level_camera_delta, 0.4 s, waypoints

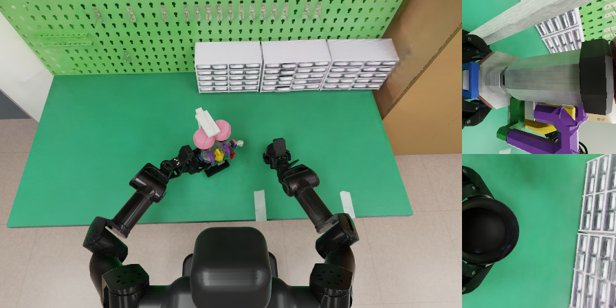R 205 1213 615, -6 64 77, 99 -7 14, 83. L -100 1119 546, 77 41 50, 51 8 -86, 56. Camera 1248, 0 89 45, 100 0 0

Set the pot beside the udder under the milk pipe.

R391500510490463503484 L500500500500500500487
